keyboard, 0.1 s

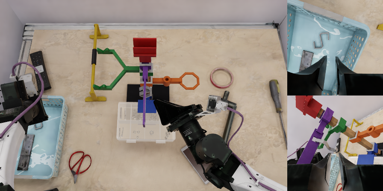R 41 705 284, -44 -9 89, 52 79 34, 17. L -374 871 310, -14 85 51, 96 0 27, 17. Camera 983, -2 92 40, 100 2 0

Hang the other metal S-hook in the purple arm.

L> a2 f8 s1 k1 x1
